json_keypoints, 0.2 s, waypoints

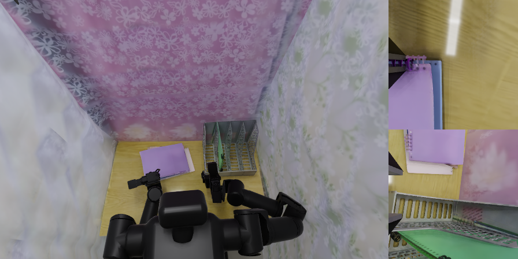R 359 -138 192, 74 8 -67, 11 -99 0, 50. L 379 204 67, 30 11 -95, 92 23 32, 9. Camera -82 -35 1349, 54 -3 -84, -5 -100 0
{"right": {"points": [271.0, -147.8, 273.0, 355.2, -103.2, 192.2, 363.2, -172.6, 192.4]}, "left": {"points": [343.0, 191.7, 180.4, 392.3, 207.8, 71.3, 365.8, 201.2, 62.1]}}

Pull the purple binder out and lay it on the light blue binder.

{"right": {"points": [271.0, -147.7, 273.0, 355.2, -103.4, 192.1, 363.1, -172.4, 192.3]}, "left": {"points": [348.0, 195.1, 171.4, 390.7, 210.6, 59.9, 372.1, 206.0, 53.9]}}
